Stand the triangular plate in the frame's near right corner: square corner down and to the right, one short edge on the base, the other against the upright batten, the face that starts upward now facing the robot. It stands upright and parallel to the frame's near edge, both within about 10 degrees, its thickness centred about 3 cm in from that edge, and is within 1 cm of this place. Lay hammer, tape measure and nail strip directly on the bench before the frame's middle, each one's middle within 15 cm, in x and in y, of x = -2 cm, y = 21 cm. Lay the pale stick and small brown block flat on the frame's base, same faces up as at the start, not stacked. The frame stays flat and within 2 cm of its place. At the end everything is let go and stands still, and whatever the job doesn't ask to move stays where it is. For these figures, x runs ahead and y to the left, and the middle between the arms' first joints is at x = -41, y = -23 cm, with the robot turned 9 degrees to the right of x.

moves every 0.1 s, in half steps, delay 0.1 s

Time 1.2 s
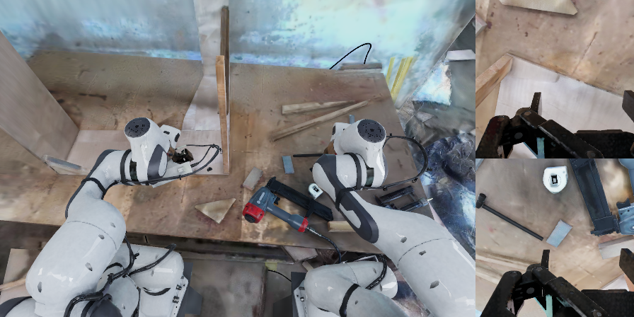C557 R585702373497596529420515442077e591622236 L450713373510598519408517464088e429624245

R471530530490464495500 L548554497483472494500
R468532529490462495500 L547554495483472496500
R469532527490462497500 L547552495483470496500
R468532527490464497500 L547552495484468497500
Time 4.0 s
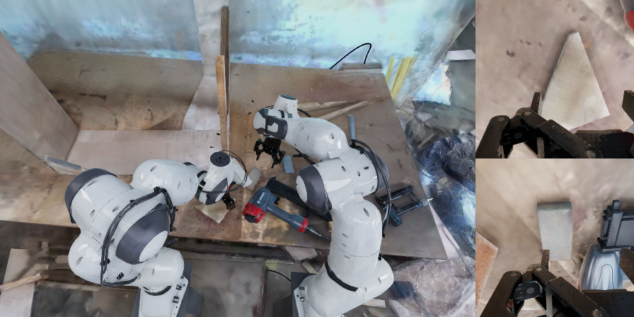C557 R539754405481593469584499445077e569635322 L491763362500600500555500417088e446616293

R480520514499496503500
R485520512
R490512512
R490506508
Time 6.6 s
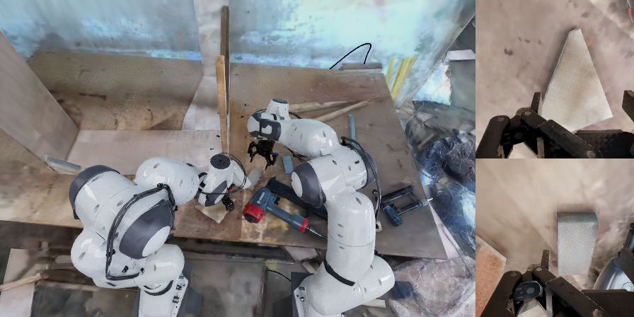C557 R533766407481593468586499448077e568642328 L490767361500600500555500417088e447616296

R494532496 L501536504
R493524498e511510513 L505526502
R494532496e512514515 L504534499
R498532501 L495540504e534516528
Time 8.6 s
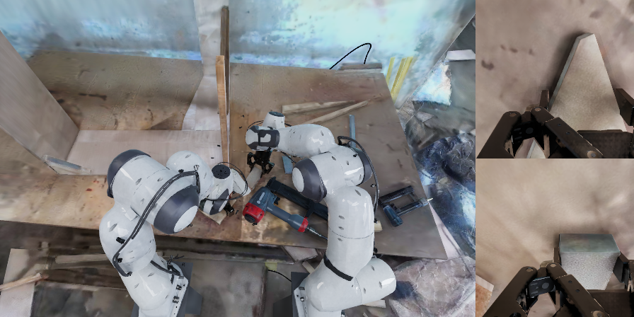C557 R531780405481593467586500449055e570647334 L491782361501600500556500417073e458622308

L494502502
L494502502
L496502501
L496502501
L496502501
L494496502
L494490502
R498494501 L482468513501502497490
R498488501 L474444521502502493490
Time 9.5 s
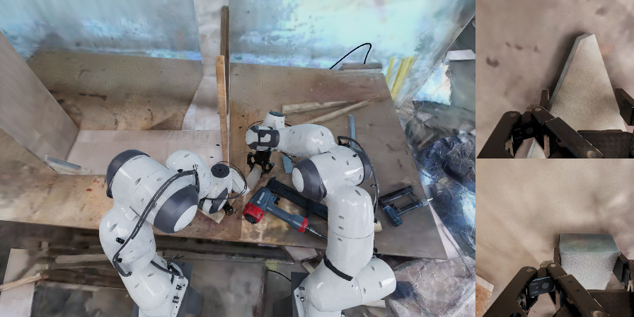C557 R531780405481593467586500449055e570647334 L490781362500600500556500417073e457622308

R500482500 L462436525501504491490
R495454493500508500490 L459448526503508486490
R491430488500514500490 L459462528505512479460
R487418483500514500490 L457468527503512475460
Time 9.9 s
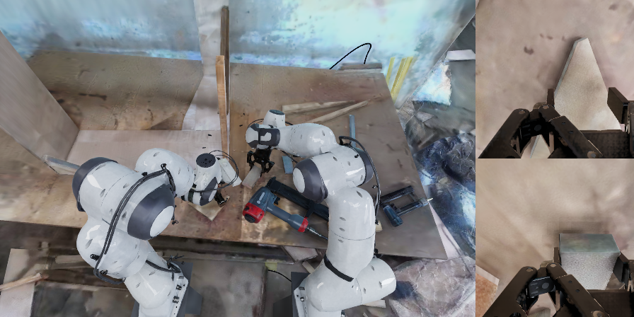C557 R530775405480593468584500446055e570645332 L482770368508600502552497415057e445617302

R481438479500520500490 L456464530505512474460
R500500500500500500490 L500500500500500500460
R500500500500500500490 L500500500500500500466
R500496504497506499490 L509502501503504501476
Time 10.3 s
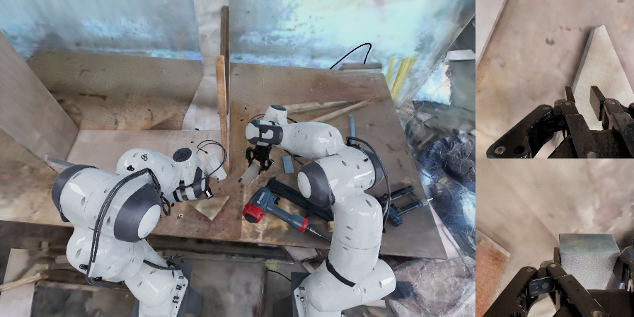C557 R528767403478593470581500441055e571638326 L476767372518598503547494412019e439616299

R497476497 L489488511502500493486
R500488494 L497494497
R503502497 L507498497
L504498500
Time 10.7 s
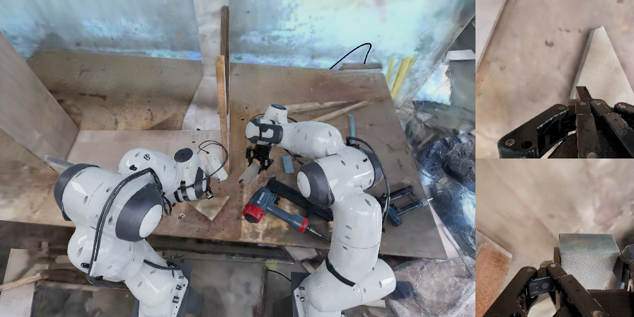C557 R528766403477592469580500439055e571639326 L476766372519598503546494412000e440616300

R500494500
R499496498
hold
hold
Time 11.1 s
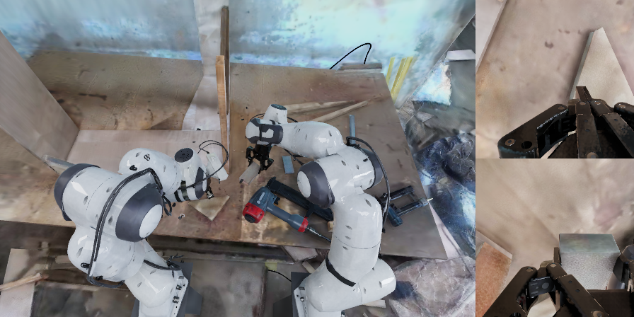C557 R528765403477593470580500439055e571639326 L476766372519598503546494412000e440616299

hold
L507500491498498507540
L514500482496496512540
L519500476496496517540
L512498481497496514540
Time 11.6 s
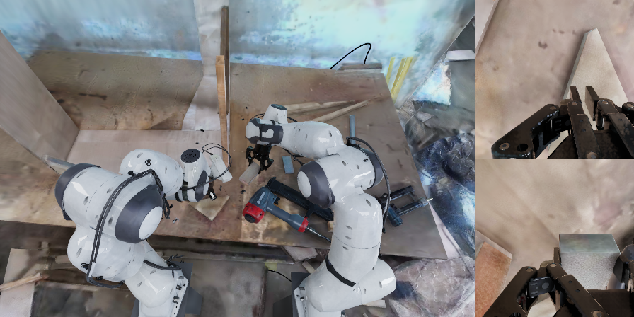C557 R528765403477593470580500439055e571639326 L479766370513599502548495413018e440616299

L506498487499498509540
L507498489498498507540
L507500489498498507540
L508500488497498508536
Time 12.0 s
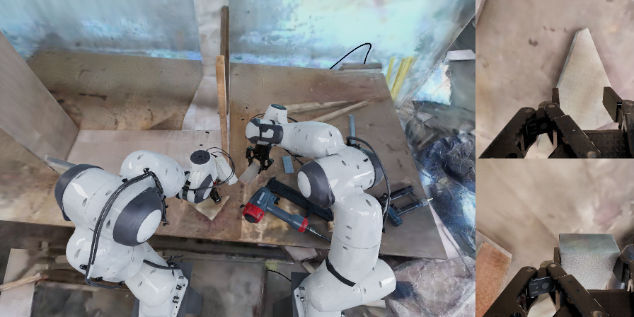C557 R528765403477593470580500439055e571639326 L481766367507600501550497414057e440616298

L505498492498498507526
L503500492498498507516
L505500492498498507506
L502500495
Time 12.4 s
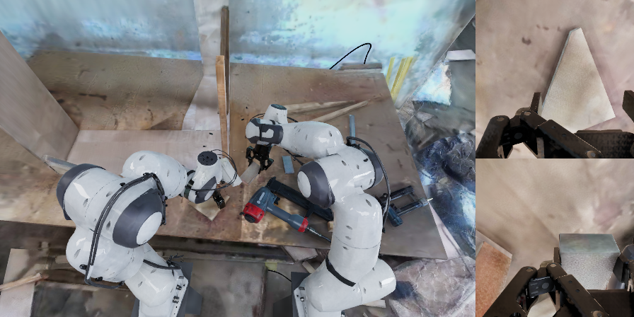C557 R528765403477593470580500439055e571639326 L482766365502600500551499414088e441616298

hold
hold
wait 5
L501526504500498500500
L504548505503496501500
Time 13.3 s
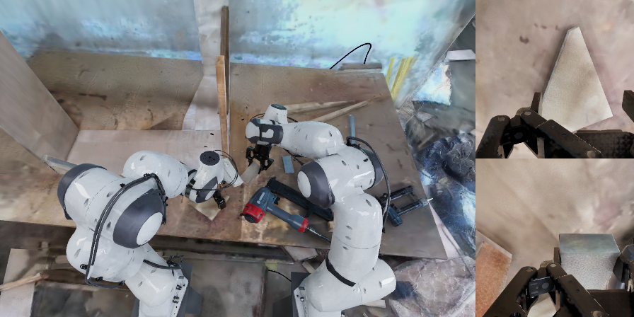C557 R528765403477593470580500439055e571639326 L482767365500600499552499415087e442616299

L504542505
L507530502
L504520500
L503530501
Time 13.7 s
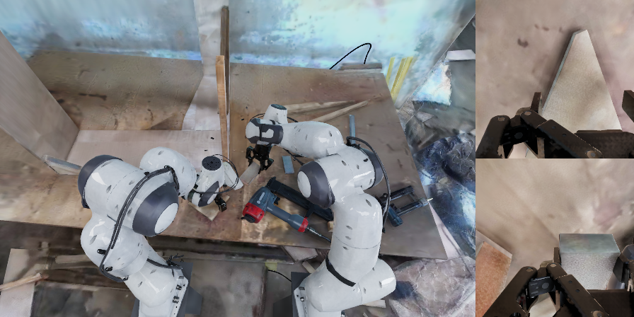C557 R528765403477593470580500439055e571639326 L482774365500600500553500415087e448618305

L504530500
L503520503
L503510501
L503510501
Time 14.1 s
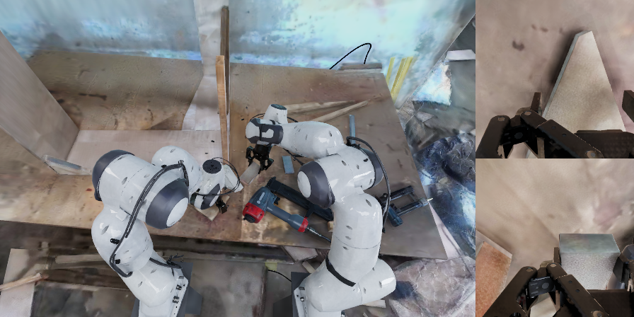C557 R528765403477593470580500439055e571639326 L482780365500600500553500415087e453621309

L504512499
L503516501
L501514502e524510506
L503508501499500498460e521506499
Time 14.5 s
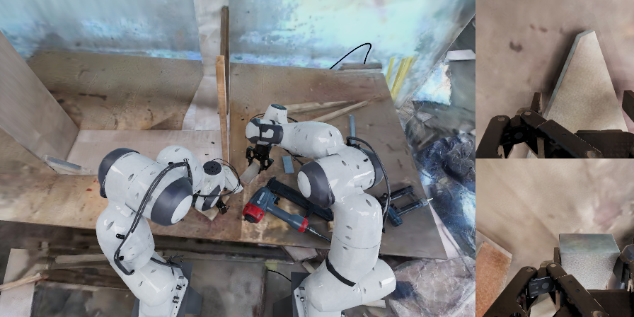C557 R528765403477593470580500439055e571639326 L482782365500600500553500415087e455622311

L504502499500500500460
L503500501500498500460
L497498503500498500460
L501498502500500500460
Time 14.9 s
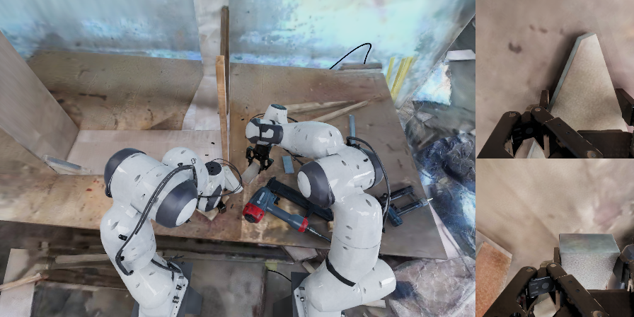C557 R528765403477593470580500439055e571639326 L483783365500600500553500415073e457623311

L502500499500500500460
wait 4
L499486503
L495474504
L485460510499502498490
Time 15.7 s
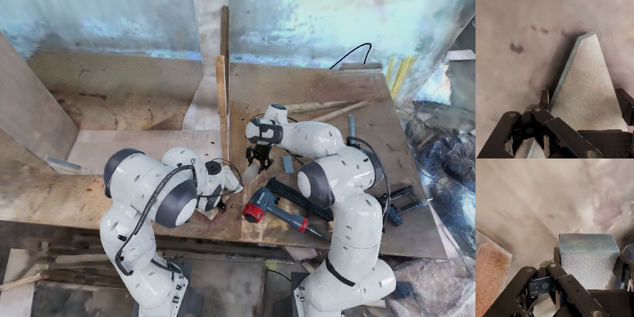C557 R528765403477593470580500439055e571639326 L483782366500600500554500416073e456622310

L475458512500502496490
L461458521502506489490
L453456524504510482490
R485480484500508500490 L453460524505510479490
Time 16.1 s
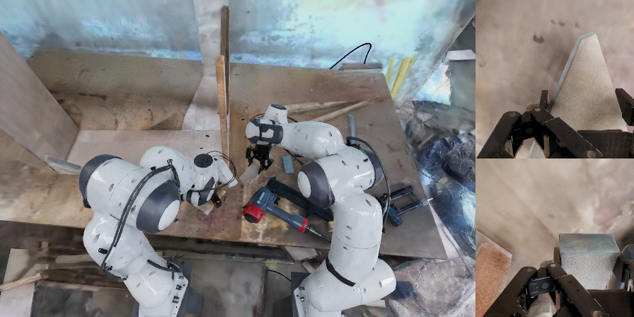C557 R528765403477593470580500439055e571638326 L477773370505600501551498414073e447618305

R470460466500518500490 L465468520505512479490
R464452460503518501490 L474476516504510482490
R466468460503526501490 L464474522506512476490
R466484461500536500490 L453464528508514471490
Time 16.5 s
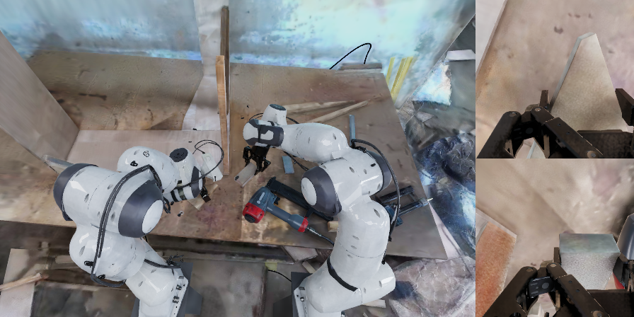C557 R522757397474593473572499430055e571632319 L469767374520598504544495410073e439616300

R461490459500540500490 L446462531510514469490
R454486457503540501490 L446464531510514470490
R454492462503540501490 L448468532512514470490
R454498464502538499490 L447470531512514470490
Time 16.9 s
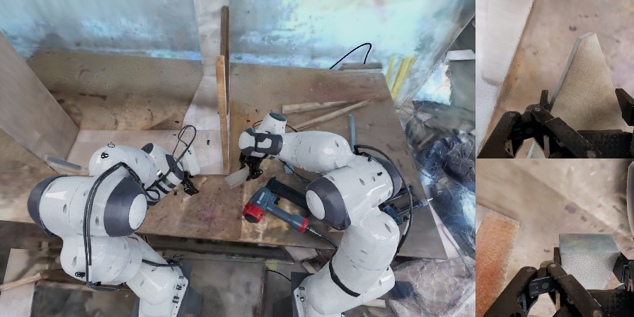C557 R514754389467593481548499412055e571626310 L458760380540591507533493406073e431615297

R448498470500538500490 L445470529513514472490
R445498474501540502490 L442472528514512474490
R447500477503540501490 L442474526513512472490
R445500480502540499490 L438476523515512471490
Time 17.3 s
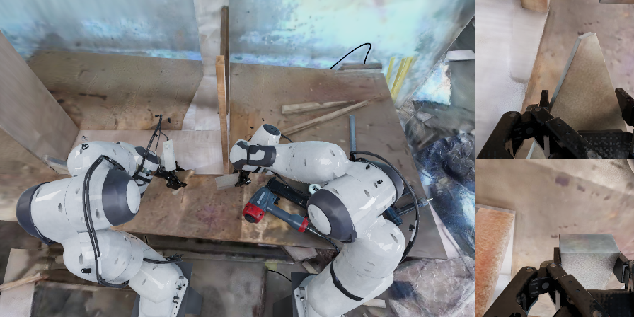C557 R503754382463593491521499402055e568623303 L446753386559580511523496403073e427616299

R441500486500540500490 L435480516515512473490
R440500493500538500490 L435482509515510473490
R442504498502538499490 L434488495515510473490
R441506501502540499490 L433494487517510472490
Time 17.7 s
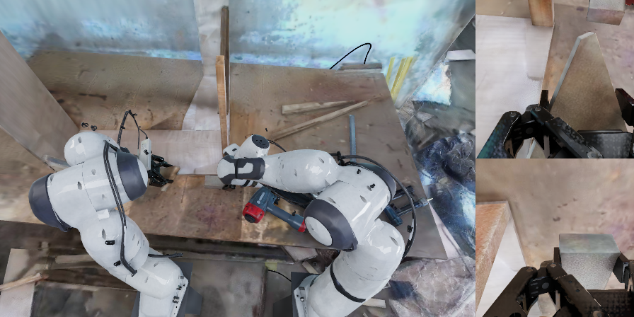C557 R491753379462593502492499400055e565623300 L433749388575565514515503401073e428619310

R441506507502540499490 L437502475517508472490
R441506514502538499490 L440506471517508472490
R442508522500538500490 L439506469517508472490
R443510524500540500490 L439506469517506472490
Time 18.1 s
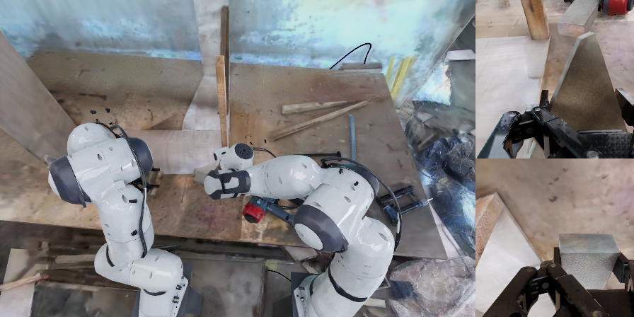C557 R478754380465593513463499407055e557626301 L420749382587546516511513402073e425628327

R448508532501540497490 L437506470520506473490
R450508536501540497490 L438506472520506473490
R454510543501540497490 L436508473517506472490
R461514549502538499490 L434508473519506471490
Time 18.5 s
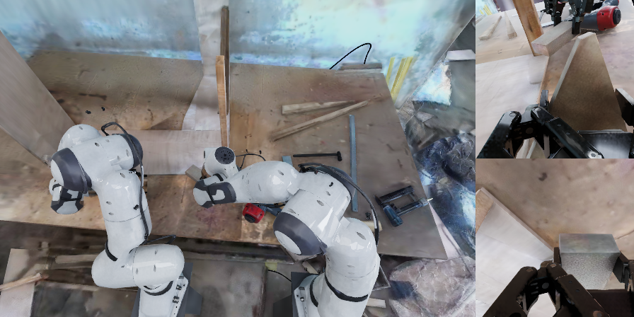C557 R468756386470593523437499422055e547631300 L407750376595526518511525404073e412641339

R467512553501538497490 L434510473520504473490
R469512554501538497490 L433510474518502474490
R473512559501538497490 L447512479514502482490
R476514560502540499490e452550508 L458512486510502488490
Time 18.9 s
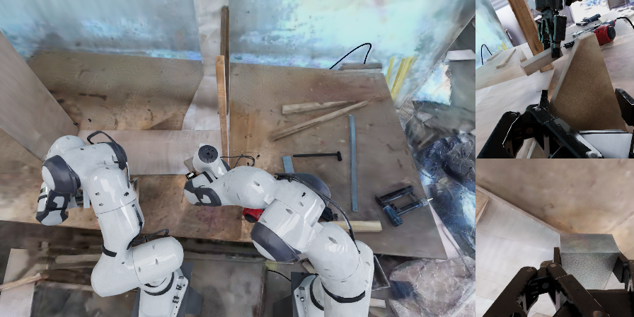C557 R461759396479593530417499444055e535639300 L394753371598506519516535408073e396657344

R483516562502540499490e457552512 L463524486504504494490
R485514561501538497490 L456536485502502495490
R484514559499538498490 L465540486
R481516558500538500490 L483530494
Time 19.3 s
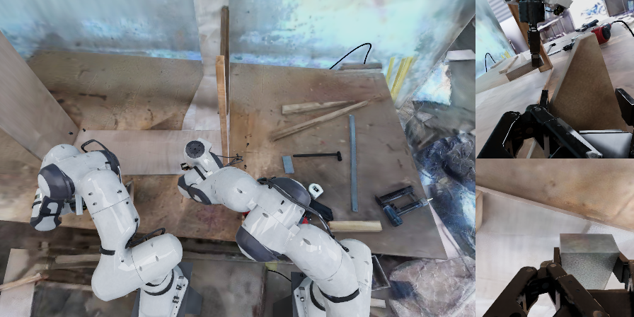C557 R458762408489593535404499471055e526650302 L385759368598501518517537409073e387667344

R487520561502538499490 L501512502
R491522561501538497490 L503502503
R489528555499530498490
R489528549500520500490 L497502497
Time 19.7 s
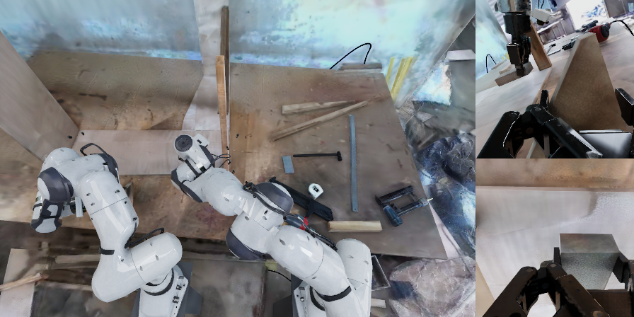C557 R456767420500593537400500498055e520663306 L385761368598500518517538409073e385670343

R495526543500512500490
R495520532500510500490
R491516522500508500490
R493510515
